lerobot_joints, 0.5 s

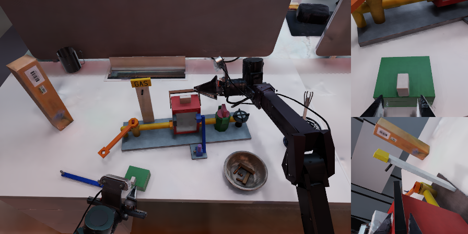R joints 9 146 130 -6 -77 38, 553 -22 177, 2 100 -9, 48 -8 -87, 12. L joints -45 55 3 25 -30 -13, 251 179 58, 89 -19 -41, -21 -98 0, 25. Camera 0 1 707, 63 7 -77, 6 -100 -4
{"right_j1.pos": 9.1, "right_j2.pos": 145.6, "right_j3.pos": 130.1, "right_j4.pos": -5.9, "right_j5.pos": -77.1, "right_j6.pos": 38.2, "right_grip.pos": 14, "left_j1.pos": -45.0, "left_j2.pos": 55.1, "left_j3.pos": 3.5, "left_j4.pos": 25.0, "left_j5.pos": -29.9, "left_j6.pos": -13.0, "left_grip.pos": 28}

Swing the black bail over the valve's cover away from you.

{"right_j1.pos": 9.1, "right_j2.pos": 147.1, "right_j3.pos": 133.3, "right_j4.pos": -11.5, "right_j5.pos": -78.0, "right_j6.pos": 37.6, "right_grip.pos": 35, "left_j1.pos": -45.0, "left_j2.pos": 55.1, "left_j3.pos": 3.6, "left_j4.pos": 25.0, "left_j5.pos": -30.1, "left_j6.pos": -13.0, "left_grip.pos": 29}
